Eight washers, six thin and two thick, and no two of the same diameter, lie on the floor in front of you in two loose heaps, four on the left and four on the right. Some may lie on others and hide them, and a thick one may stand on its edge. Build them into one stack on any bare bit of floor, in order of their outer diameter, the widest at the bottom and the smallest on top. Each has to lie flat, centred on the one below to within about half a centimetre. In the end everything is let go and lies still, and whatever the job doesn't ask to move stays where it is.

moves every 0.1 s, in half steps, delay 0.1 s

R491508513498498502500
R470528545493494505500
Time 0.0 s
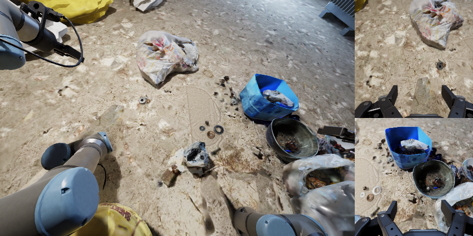C561 R658608303517587547595499468087 L400608381513588546596501471087

R435560591486490507500
R394594629480484510500
R356628648473480513500
R323662648467478512500
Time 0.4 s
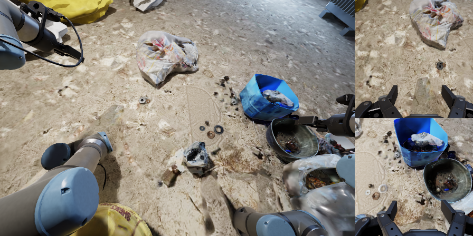C561 R641624323507592538597502477087 L400608381513588546596501471087

R298684630463480509500
R283698603464480507500
R286702569464480505500
R301694535467482501500
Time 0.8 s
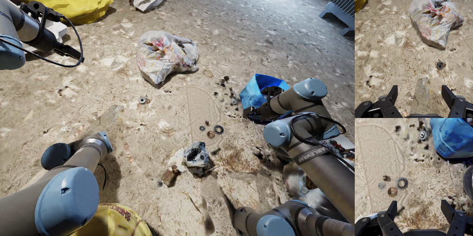C561 R609654342500598519599503487087 L400608381513588546596501471087

R331674508470486498500
R371638494478490498500
R420588492486492497500
R464538495494496499500
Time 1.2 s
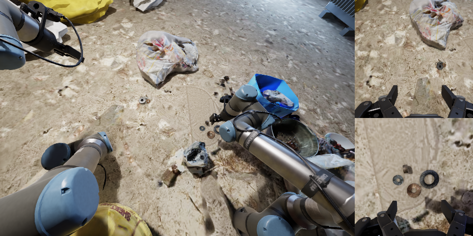C561 R578685344500600501600500496087 L400608381513588546596501471087

R492510498
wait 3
L503506507498500500500
L513528525493500496500
L531560549483500494500
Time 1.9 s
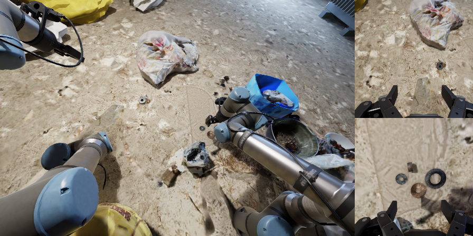C561 R577686344500600500600500497087 L401609382513588545596501471087

L555596570473502492500
L586630581466502495500
L616660581464502499500
L645686568462500507500
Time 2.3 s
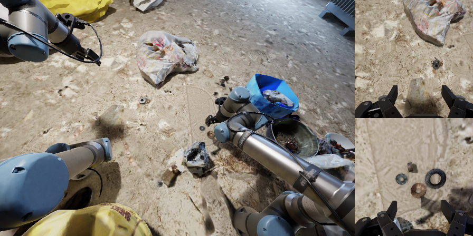C561 R577686344500600500600500497087 L412627394517594530595493471087

L664702546463500511500
L672706517466502516500
L666698489472502519500
L645676470480504520500
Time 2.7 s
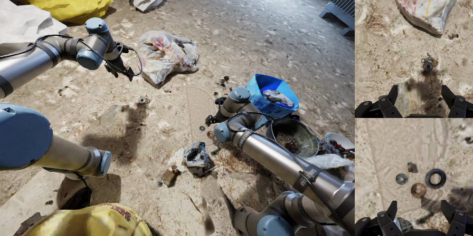C561 R577686344500600500600500497087 L445667401508599506596494472087

L612640464486502518500
L569588471492502511500
L529540486497500505500
L507510495
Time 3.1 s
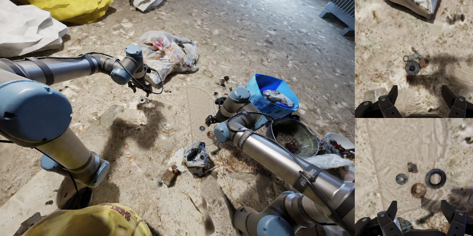C561 R577686344500600500600500497087 L460686396500600500596500471087

L500502500
hold
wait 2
R531540519500510500500
R593614543500530500500
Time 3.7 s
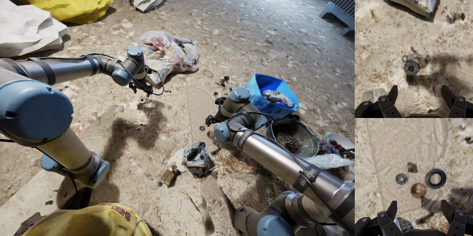C561 R578687345500600500600500496087 L460686396500600500596500471087

R623646546500538500500
R585596523500526500500
R526528503500508500500
hold
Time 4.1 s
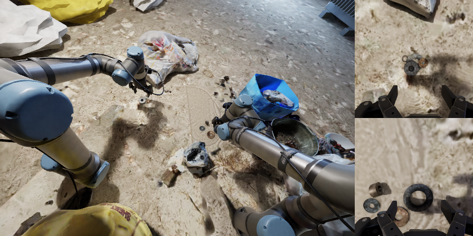C561 R594706351500600500598500479087 L460686396500600500596500471087

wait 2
L493540513
L479612534
L472640539
L479590524
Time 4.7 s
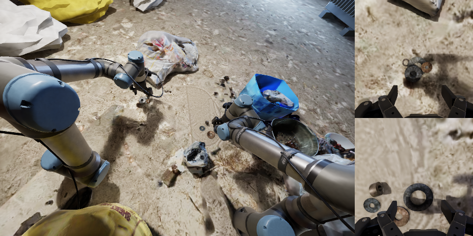C561 R593705350500600500598500479087 L457702400500600500596500471087

L493526507
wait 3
R500510500
R500528500
R500534500
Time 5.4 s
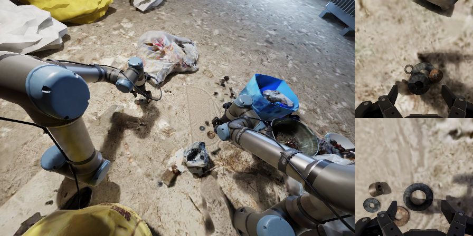C561 R593707350500600500598500479087 L456705401500600500596500471087

R500524500
R500508500
hold
hold
